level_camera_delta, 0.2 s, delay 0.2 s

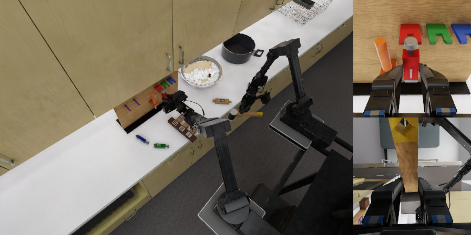R 351 934 592, -43 0 -90, 0 -100 0, 22. L -66 962 722, -62 27 73, 76 0 65, 24. Camera 1132, 0 86 52, 100 0 0

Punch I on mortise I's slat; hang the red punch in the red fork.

R500500500500500500485 L495500504500500500486
